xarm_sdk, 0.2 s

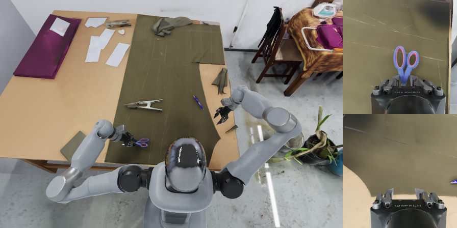R 469 -245 93, -10 31 -95, 96 30 0, 51. L 288 289 54, 10 -49 -87, -98 -22 1, 26. Camera -182 39 1267, 51 2 -86, 5 -100 1
right.set_servo_cartesian([468.8, -244.8, 92.7, -180.0, -18.9, 107.2])
right.set_gripper_position(425)
left.set_servo_cartesian([288.0, 288.8, 53.8, 179.2, -29.9, -77.0])
left.set_gripper_position(216)

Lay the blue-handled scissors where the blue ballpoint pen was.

right.set_servo_cartesian([470.6, -280.5, 88.0, -179.6, -17.5, 110.5])
right.set_gripper_position(420)
left.set_servo_cartesian([271.9, 303.9, 42.8, 179.8, -30.0, -75.4])
left.set_gripper_position(0)
